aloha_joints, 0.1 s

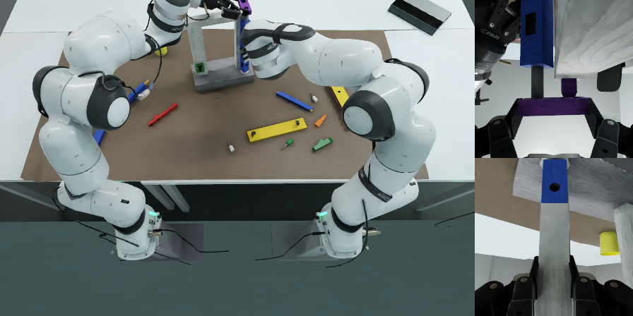R joints 14 15 24 -113 84 184 91, 631 -35 184, 62 48 -62, -62 79 -1, 29. L joints -18 14 -12 -92 -68 132 -89, 651 -26 359, 21 -88 -43, 97 23 1, 71. Camera -226 3 1034, 40 0 -92, -1 -100 0
[-0.307, 0.250, -0.210, -1.611, -1.185, 2.310, -1.558, 0.81, 0.247, 0.253, 0.420, -1.981, 1.468, 3.217, 1.593, 0.33]

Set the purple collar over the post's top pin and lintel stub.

[-0.308, 0.255, -0.211, -1.619, -1.190, 2.312, -1.545, 0.36, 0.249, 0.248, 0.414, -1.992, 1.452, 3.211, 1.617, 0.00]
